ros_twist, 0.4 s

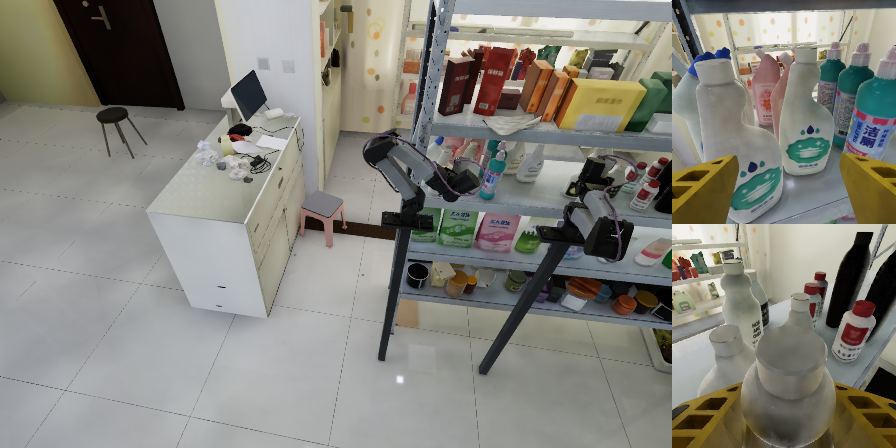R 200 -433 161, 70 -67 -23, -68 -73 3, 50. L 137 131 177, 96 -26 -9, -26 -97 -2, 72. Camera -1119 448 1031, 72 10 -69, 14 -99 0

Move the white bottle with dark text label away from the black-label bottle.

right_twist: {linear: {x: 0.002, y: 0.001, z: 0.000}, angular: {x: 0.00, y: -0.01, z: -0.01}}
right_gripper: {position: 0.024}
left_twist: {linear: {x: 0.000, y: 0.000, z: 0.000}, angular: {x: 0.00, y: 0.00, z: 0.00}}
left_gripper: {position: 0.073}
